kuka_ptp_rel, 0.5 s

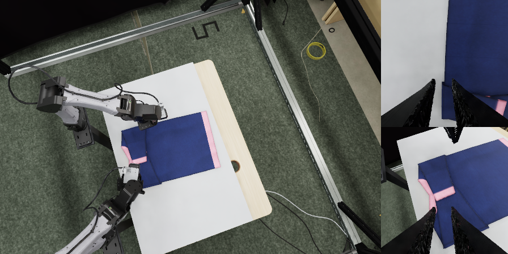R joints 33 60 23 -12 -24 -21, 191 -50 75, 28 65 -70, 89 -45 -5, 31. L joints -21 96 62 -44 -7 -18, 323 150 63, 24 3 -97, -4 -100 -4, 32. Camera 383 -209 1218, 8 23 -97, 94 -33 0

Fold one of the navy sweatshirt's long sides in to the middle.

R: PTP_REL {A1 3.15, A2 4.95, A3 -1.09, A4 8.34, A5 1.83, A6 2.30}
R: GRIP(30.3)
L: PTP_REL {A1 0.18, A2 0.07, A3 0.17, A4 -0.14, A5 0.50, A6 0.30}
